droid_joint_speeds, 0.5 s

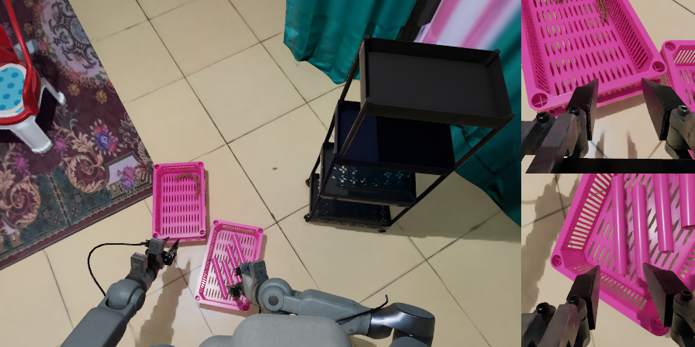R joints -38 66 -50 105 95 -24 54, 262 124 149, 19 43 -88, 37 -86 -35, 38. L joints 94 -35 -21 -100 -53 8 -1, 397 344 169, 73 -22 -65, -20 -97 10, 37. Camera 68 50 1516, 41 1 -91, 6 -100 2

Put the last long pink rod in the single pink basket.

done
